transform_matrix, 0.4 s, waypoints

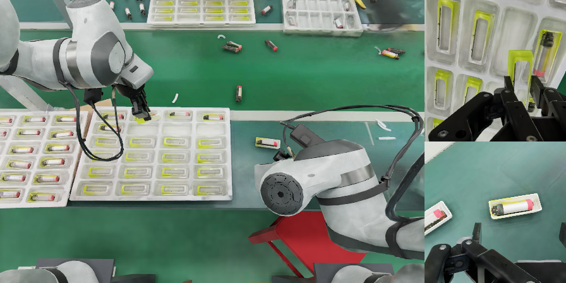R 316 -248 64, 43 -43 -80, -70 -71 1, 87. L 480 214 82, -10 -12 -99, 97 21 -12, 26. Camera 71 1 714, 45 1 -89, 2 -100 0
right matrix: 0.570 -0.701 0.428 0.316 -0.555 -0.713 -0.429 -0.248 0.605 0.007 -0.796 0.064; gripper: 0.087
left matrix: -0.222 0.970 -0.102 0.480 0.971 0.209 -0.119 0.214 -0.094 -0.125 -0.988 0.082; gripper: 0.026

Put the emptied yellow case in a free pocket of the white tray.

right matrix: 0.519 -0.647 0.559 0.310 -0.437 -0.763 -0.477 -0.257 0.735 0.004 -0.678 0.058; gripper: 0.088
left matrix: -0.101 0.994 -0.048 0.472 0.994 0.098 -0.048 0.226 -0.043 -0.053 -0.998 0.076; gripper: 0.000
